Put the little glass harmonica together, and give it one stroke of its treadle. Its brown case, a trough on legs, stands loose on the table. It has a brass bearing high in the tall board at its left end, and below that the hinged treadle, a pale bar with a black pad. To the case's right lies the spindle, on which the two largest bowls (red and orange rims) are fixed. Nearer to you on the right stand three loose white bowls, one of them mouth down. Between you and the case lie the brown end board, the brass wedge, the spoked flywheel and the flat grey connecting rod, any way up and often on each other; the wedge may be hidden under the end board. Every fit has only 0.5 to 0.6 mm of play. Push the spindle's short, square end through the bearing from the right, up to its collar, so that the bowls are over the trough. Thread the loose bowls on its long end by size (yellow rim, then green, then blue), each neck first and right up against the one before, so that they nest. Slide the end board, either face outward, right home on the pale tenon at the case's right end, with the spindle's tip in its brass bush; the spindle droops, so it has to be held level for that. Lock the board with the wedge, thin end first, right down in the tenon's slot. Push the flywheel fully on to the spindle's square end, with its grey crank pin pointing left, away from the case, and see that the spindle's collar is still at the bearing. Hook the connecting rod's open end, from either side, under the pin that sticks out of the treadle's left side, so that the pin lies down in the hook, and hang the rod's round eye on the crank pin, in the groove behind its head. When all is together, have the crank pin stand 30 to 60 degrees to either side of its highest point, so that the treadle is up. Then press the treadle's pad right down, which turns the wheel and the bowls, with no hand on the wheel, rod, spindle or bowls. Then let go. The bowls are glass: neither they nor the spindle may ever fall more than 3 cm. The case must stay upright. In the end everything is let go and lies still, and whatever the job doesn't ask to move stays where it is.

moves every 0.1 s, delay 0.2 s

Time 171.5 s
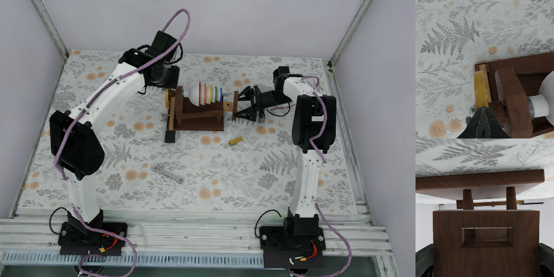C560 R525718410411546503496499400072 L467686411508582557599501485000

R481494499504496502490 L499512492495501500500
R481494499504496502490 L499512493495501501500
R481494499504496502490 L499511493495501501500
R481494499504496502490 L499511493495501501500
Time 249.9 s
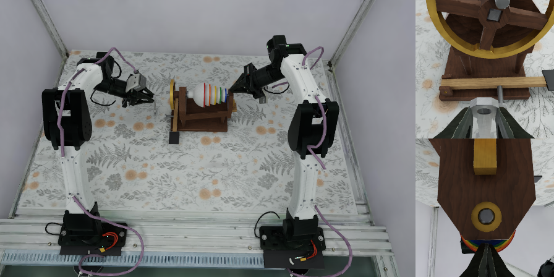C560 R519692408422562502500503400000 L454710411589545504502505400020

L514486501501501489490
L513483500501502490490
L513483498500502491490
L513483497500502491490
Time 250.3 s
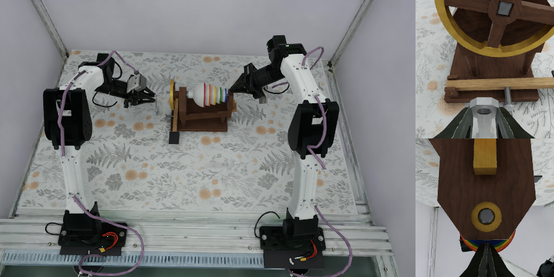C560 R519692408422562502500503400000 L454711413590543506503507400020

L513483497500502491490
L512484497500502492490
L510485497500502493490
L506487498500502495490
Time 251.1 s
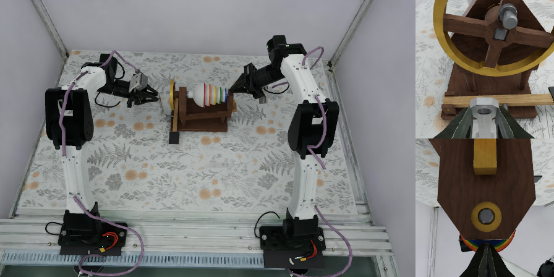C560 R519692408422562502500503400000 L458708412593536504502506400020

L498497501
L498497502
L498497502
L498498502
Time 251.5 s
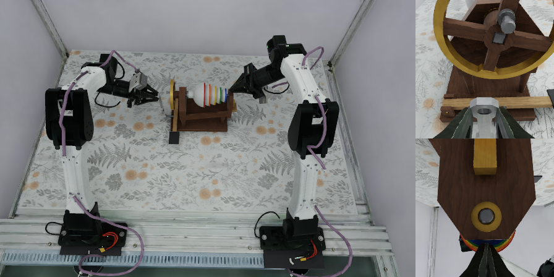C560 R519692408422562502500503400000 L458708412594535503502505400020

hold
hold
hold
R498500500 L505502499500500499490
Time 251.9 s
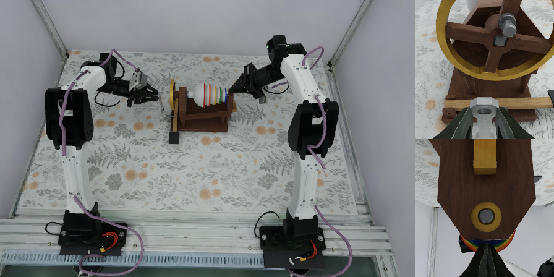C560 R519692408422562502500503400000 L458707412594535504501506400020

R495500500 L510504498500500497490
R493500500 L513505497500500495490
R492500500 L516507494499500493490
R493500501 L515502491499501493490
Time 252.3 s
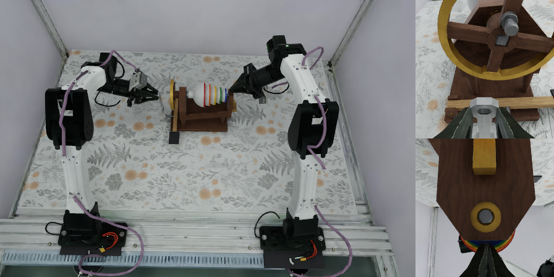C560 R518693408422562501500502400000 L458709412594534504502507400020

R494500502500500500500 L511496490501501494490
R496500503 L507492489501500496490
R496500503 L505492487501500497490
R496499504 L504492490
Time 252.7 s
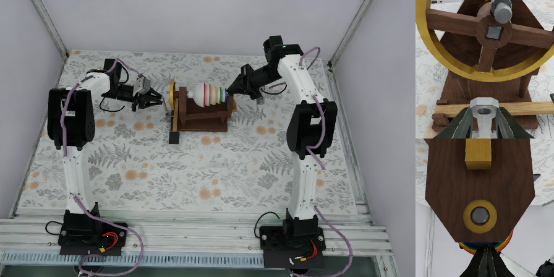C560 R516693407421562500501502400000 L461711410595531503502507400020

R495499504 L504494490
R494499504 L504497488
R493500504 L504499486
R492499504 L504498484497500498490
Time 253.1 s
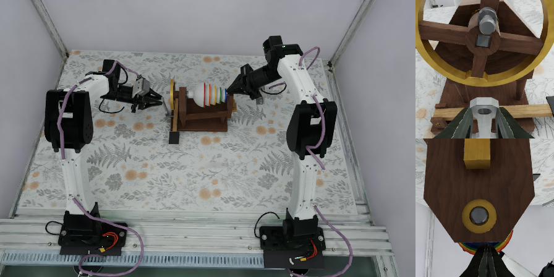C560 R516693407421562500501502400000 L461710408595530504502509400020

R493500504 L504498488
R493499504 L504499490497500499490
R493499504 L504499494
R493500504 L504499494
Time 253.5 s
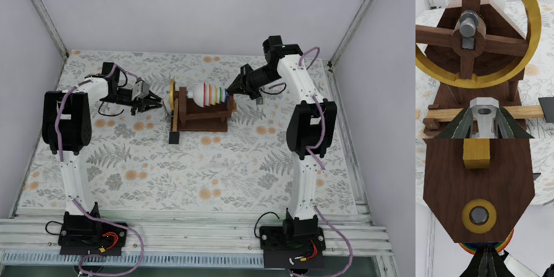C560 R516693407421562500500501400000 L461710406596529504502508400020

R493500504 L504499494
R494500504 L504499494
R496500503 L504499495
R497501503 L503498497
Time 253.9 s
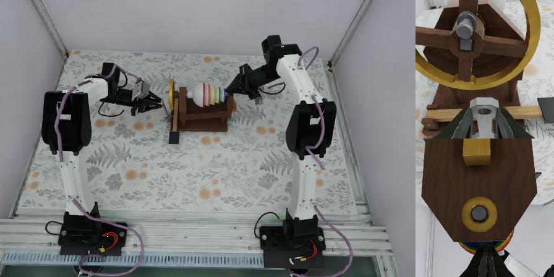C560 R515692407422562501500502400000 L462710405596529504502508400020

R498502502 L501498499
R499502502
R499503501
R499503501
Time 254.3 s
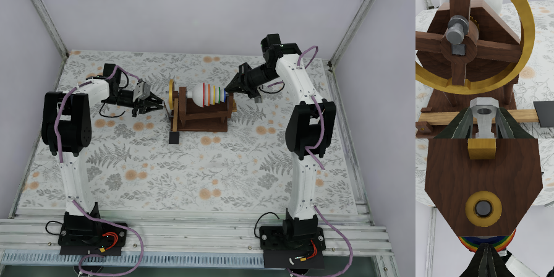C560 R515692408422562501501503400000 L462710404596529504502507400020

R500504500
R500504500
R500504500 L500498500
R500504500 L500495500
R500504500 L500492500
R500504500 L501489500
R500504500 L501486501499500501490
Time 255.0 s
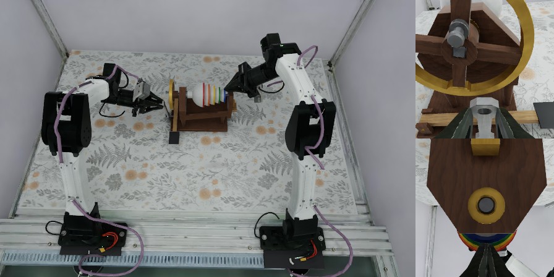C560 R514691408422562502501504400000 L463709404596529504502507400020

R500504500 L501483503
R500504499 L500481505
R500504500 L500479506498500501490
R500504500 L500478507
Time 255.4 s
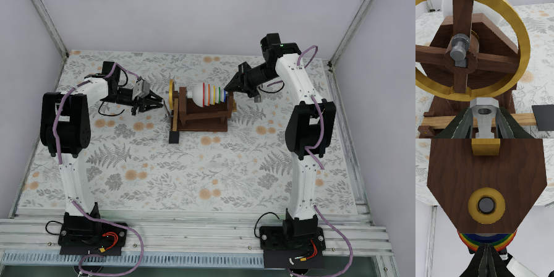C560 R514691408422562502501504400000 L463706404596529504502506400020

R500504499 L500478507499500502490
R500504499 L500479506
R500504500 L500481506500500503490
R500504500 L501487504500500505490
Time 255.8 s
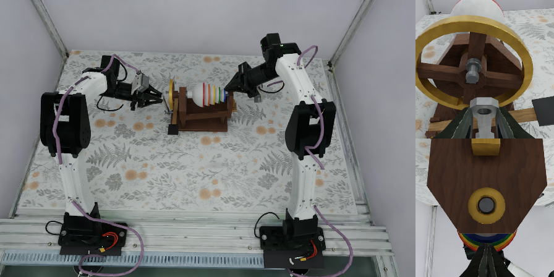C560 R514691408422562502501504400000 L463700406596529503502505400020

R500504499 L503492503499500506490
R500504500 L503497501499500506490
R500504500 L502500501499500506490
R500504500 L501500501500500505490
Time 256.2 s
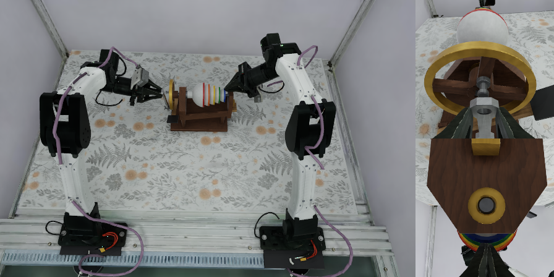C560 R514691408422562502501504400000 L463697407595530503502506400020

R500504499 L501499501500500504490
R500504499 L500499501500500504490
R500504499 L500498501500500504490
R500504500 L500499501500500503490
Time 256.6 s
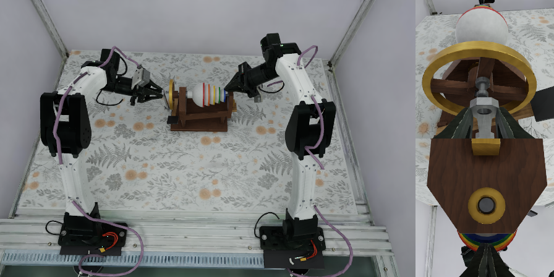C560 R514691408422562502501504400000 L463697407595531503502505400020

R500504500
R500504500 L499502500
R500504499 L499502500
R500504500
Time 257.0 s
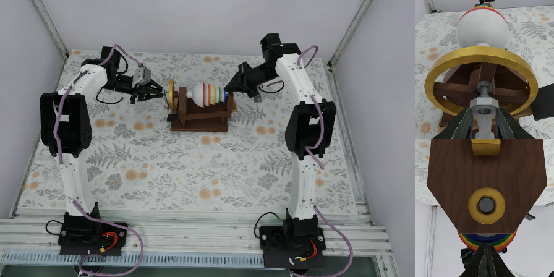C560 R514691408422562502501504400000 L463697407594534503501506400020

R500504499
R500504500
R500504500 L501501501
R500504500 L502502501
R500504499 L503502501
R500504499 L504502501
R500504499 L505502500
R500504499 L506501500
R500504499 L506501500
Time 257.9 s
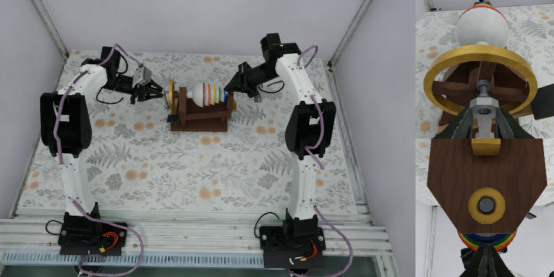C560 R514691408422562502501504400000 L463697407594534503501506400020

R500504500 L505501500
R500504500 L505500500
R500504500 L505500500
R500504499 L505500500
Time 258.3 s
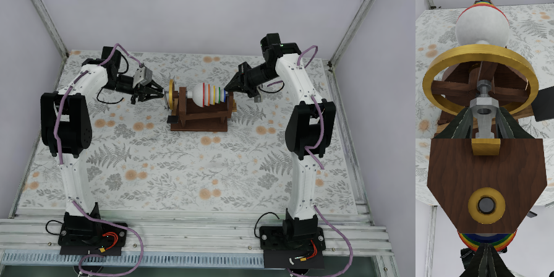C560 R514691408422562502501504400000 L464697407594535503502505400020

R500504500 L504500499
R500504500 L502501499
R500504499
R500504500
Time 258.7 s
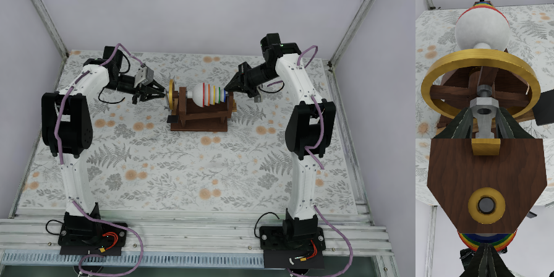C560 R514691408422562502501504400000 L465697407594535503501505400020

R500504499
R500504499
R500504499
R500504499 L500500500500500502490
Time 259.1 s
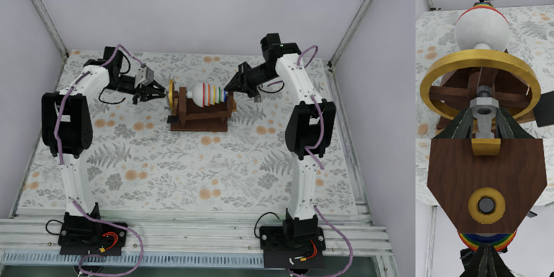C560 R514691408422562502501504400000 L465697407594534503501505400020

R500504500 L502500500500500503490
R500504499 L503500500499499505490
R500504499 L504500500499499507490
R500504499 L506500500499499508490
R500504499 L506500501499499509490
R500504499 L505500501499499508490
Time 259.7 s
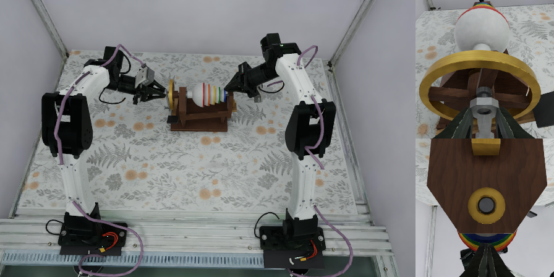C560 R514691408422562502501504400000 L466697407593536503501505400020

R500504499 L504500501499499507490
R500504500 L502500501499499505490
R500504500 L501498502499499504490
R500504499 L500498502499499504490
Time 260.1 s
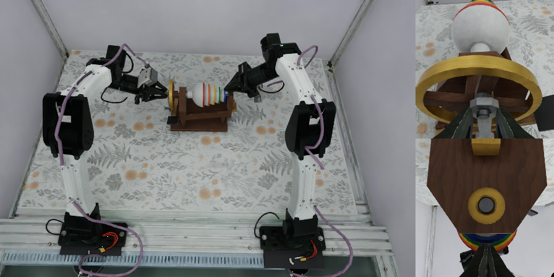C560 R514691408422562502501504400000 L467697407592539503501505400020

R500504499 L500498502499499504490
R500504499
R500504499
R500504499
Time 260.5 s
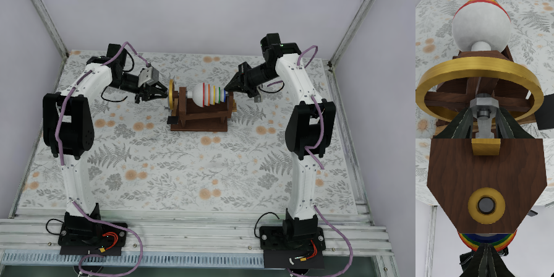C560 R514691408422562502501504400000 L467697407590543503502505400020

R500504499
R500504500
R500504499
R500504499
R500504499
R501504499
R503504500
R504504499
R506504500
R505504499 L500501498502500498490
R505504499 L499501496504500497490
R505504499 L499502495505500497490
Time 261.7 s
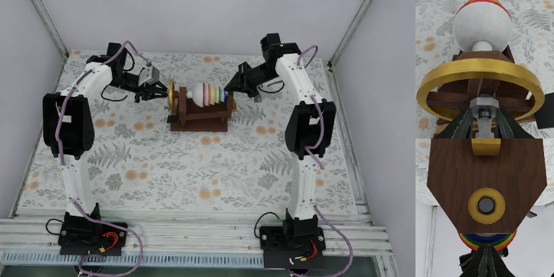C560 R514691408422562502501503400000 L467697407590543504502505400020

R505504499 L499501495506501497490
R505504499 L499502495506501498490
R505504499 L499503495505501498490
R505504499 L499503495504501499490
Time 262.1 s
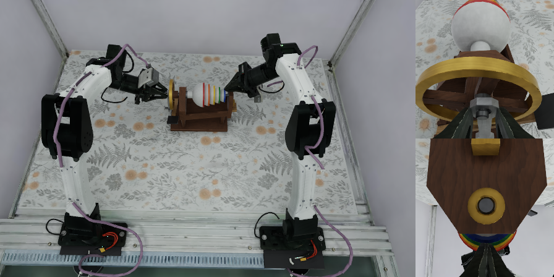C560 R514691408421562501501503400000 L467697407591542505502507400020

R505504500 L499503496503501499490
R504503499 L499503496
R503502499 L499503496
R502501499 L499503496
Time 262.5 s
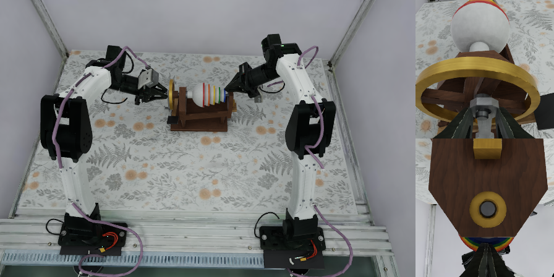C560 R515692408421561501501503400000 L467697406591541506502509400020

L499503497
L499502498
L499501499
hold
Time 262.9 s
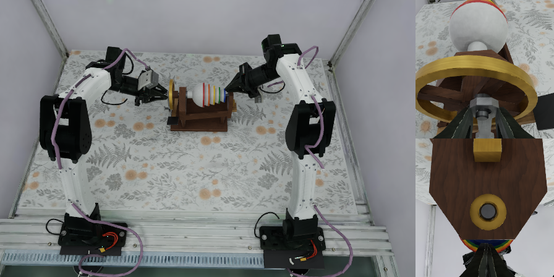C560 R515692408421561501501503400000 L467698406591541506502511401020

hold
hold
hold
L499501499500500500518
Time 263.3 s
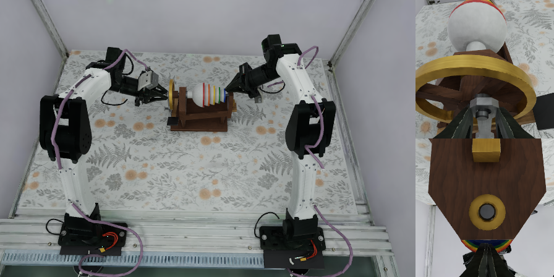C560 R515692408421561501501503400000 L467698405591540506501511401020

L500501499500500500518
L500501499500500500515
L500499501
L499498502
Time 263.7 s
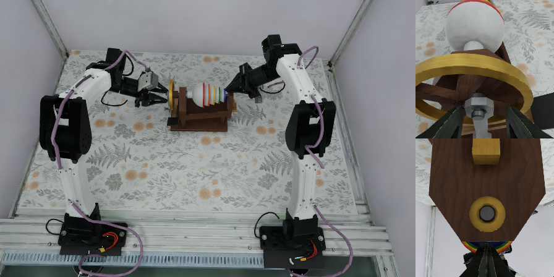C560 R515693408421562501501503400000 L467698405591540505501510401036

L499498502
R506493500 L492495499
R513488500 L485492496
R522480500500502500500 L484490489499496502494
R529472502502504501500 L484490485498492504494
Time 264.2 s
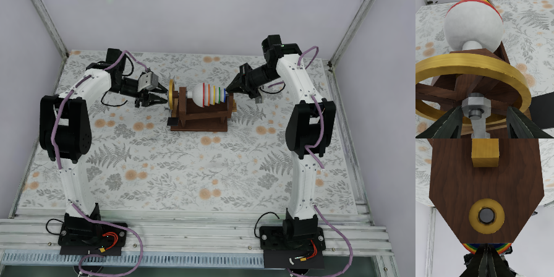C560 R516693407422563500501501400000 L466698404591540504500510401036

R537466503503508501500 L495492475494485508482
R540462502503510501500 L504496471492479513486
R527464500504507501500 L508502475490474516482
R514464499506503501500 L512505480490472518490
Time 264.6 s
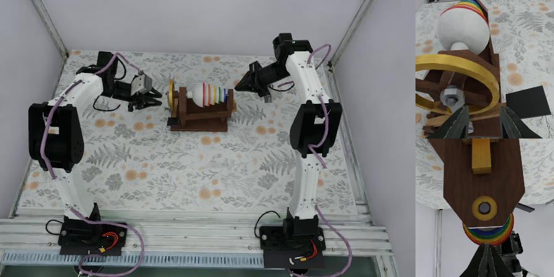C560 R526690408423563503494497400000 L463694394589544511509506401018

R502467497507501502500 L510512493492474515487
R498471497507499502500 L507519503493476513495
R497475497507499502500 L505525513495481509500
R497475498507499502500 L505526516496486507500
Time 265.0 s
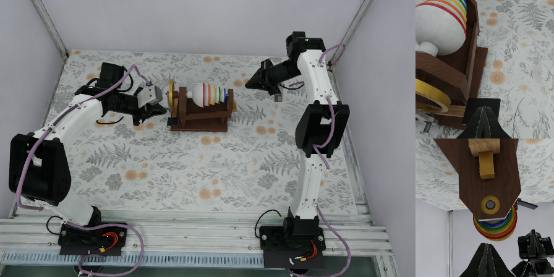C560 R531687409423564506490497401000 L468692383581555521524502403000

R498476499507499502500 L506524517499489505500
R497480499506499502500 L508523517500492504500
R498489500504499502500 L507521515500493503500
R498498500 L503518515500494503500
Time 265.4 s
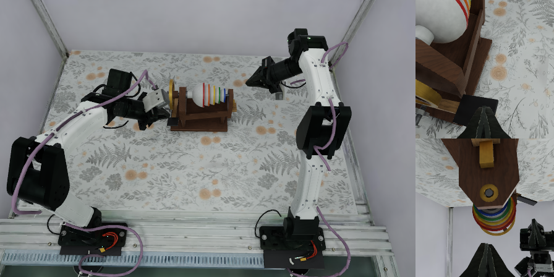C560 R531682408423563509490502401000 L470697383577559525531500405000

R498503501 L500515515500494503500
R498504501 L499514514500495503500
R498505501 L499514513500495503500
R499505501 L499515512499495504500
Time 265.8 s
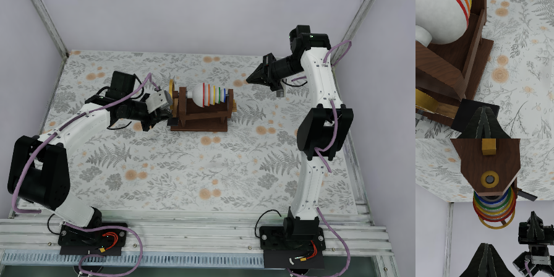C560 R531680408422562510490504401000 L472697384577558526532500405000

R499506501 L499514510499496503500
R499506500 L500509507500497502500
R500506500 L500502504
R500506500
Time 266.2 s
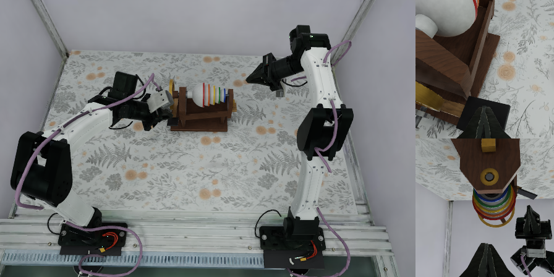C560 R531680408422562510491504401000 L471702387574561528535500406000

R500505501
R500504501 L500498499
R500503501 L500499498
R500503501 L500499498
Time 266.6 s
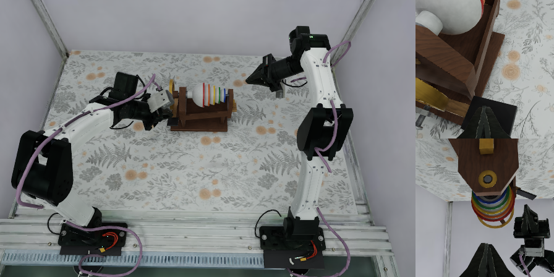C560 R531680408422562509491503400000 L471702387574561529536501407000

R500503501 L500499498
R500503501 L500498499
R500503501 L501498499
R500502501 L501498499
L500498499
L500498499
L500498499
L501498499
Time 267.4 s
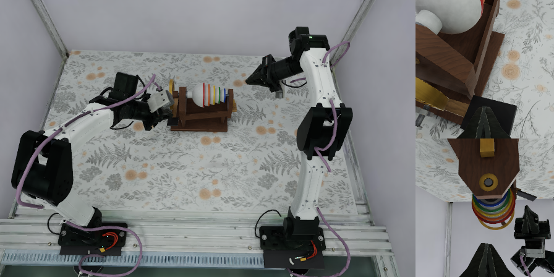C560 R531681408422562509491502400000 L471702387574561529536501407000

L501498499
L500498499
hold
L501504500
L501510500499501500500
L502515501
L502519502
L502522500
L502525498
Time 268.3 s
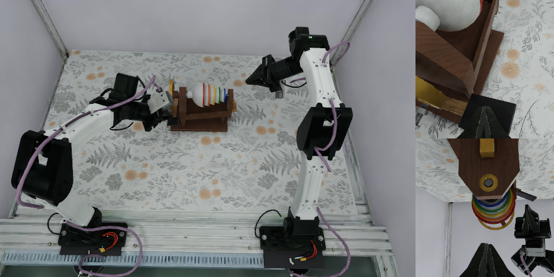C560 R531681408422562509491502400000 L471703387574561529536501407000

L502525497
L503523497
L503526496
L502527496
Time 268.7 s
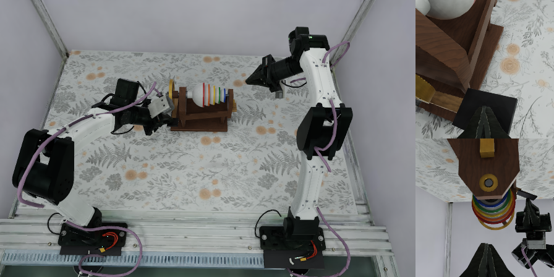C560 R531681408422562509491502400000 L471708386574561529536501407000

L502527497
L501525499
L502524500
L502523501
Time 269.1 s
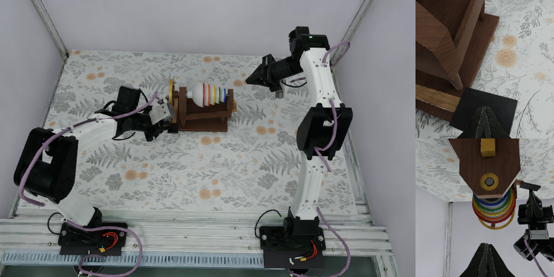C560 R531681408422562509491503400000 L471714383574561528535500406000

L502523501
L501522501
L501518502
L501515502
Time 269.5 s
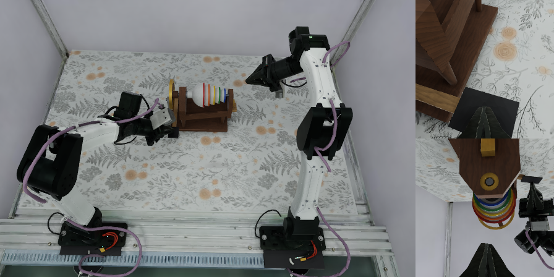C560 R531681408422562509491503400000 L471719383574561528535501406000

L501513502
L501515501
L500516501
L500517501
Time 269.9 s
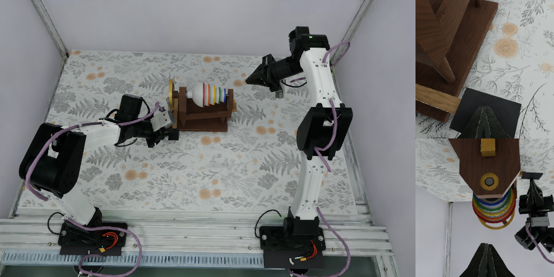C560 R531681408422562509491503400000 L472721383574560529535502406000

L500517500
L500515500
L500513500
L500511500
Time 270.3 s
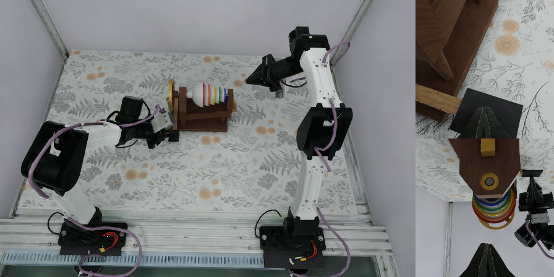C560 R531681408422562509491503400000 L472723383574560529535502406000

L500510500
L499511500497499501500
L499510499497499501500
L499508499
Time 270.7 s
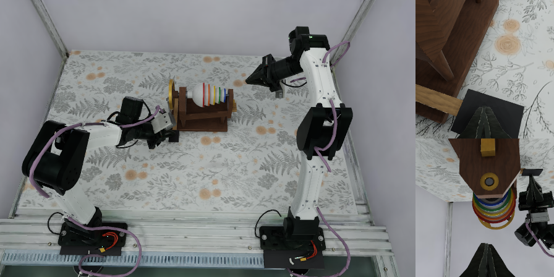C560 R531681408422562509491503400000 L472724383575560529535502406000

L499506499
L498505498
L498505498
L498505498
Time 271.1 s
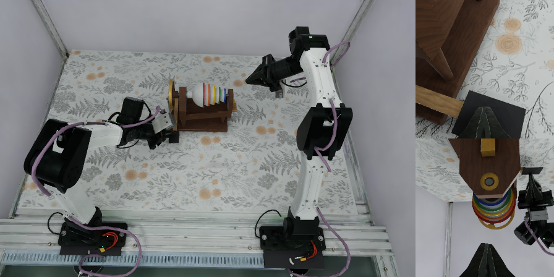C560 R531681408422562509491503400000 L472725384575560529535501406000

L498505498
L498505498
L498499498
L498494497
L497488497
L496482497
L488471497
L481461499
L474450503503500500500
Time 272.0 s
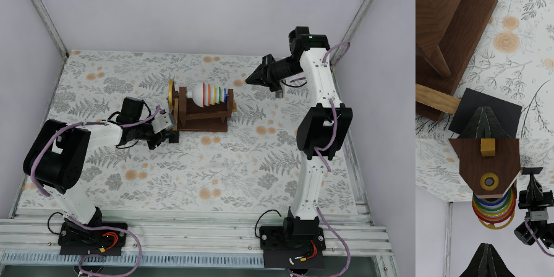C560 R531681408422562509491503400000 L471725381574562526535498406000

L472440508507501499500
L472436508509502498500
L475437504508504497500
L484450500507505496500
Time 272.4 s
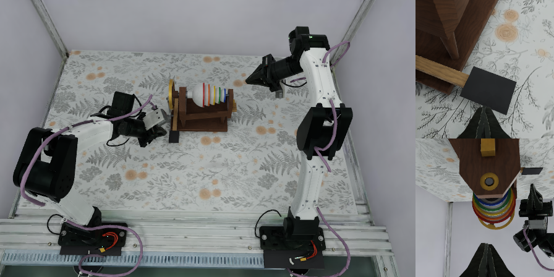C560 R531681408422562509491503400000 L463716382570566527539496408000

L493462499506505496500
L501471498506506496500
L503473501507505495500
L504471505509504495500
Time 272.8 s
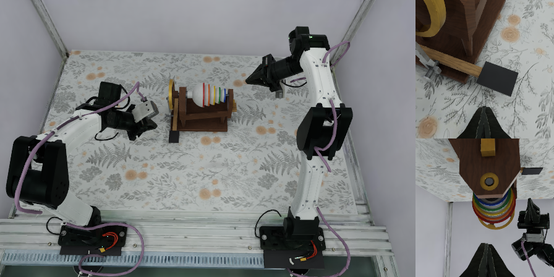C560 R531681408422562509491503400000 L458711381570567525539495408000

L504470507510504495500
L503472507510503495500
L502479506507502497500
L500490503504501498500
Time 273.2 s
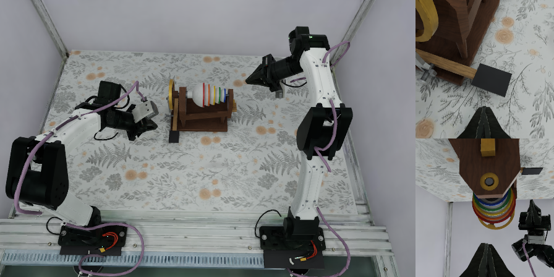C560 R531681408422562509491503400000 L459706381573564526536498407000

hold
L499504500
L499504500
L500504500
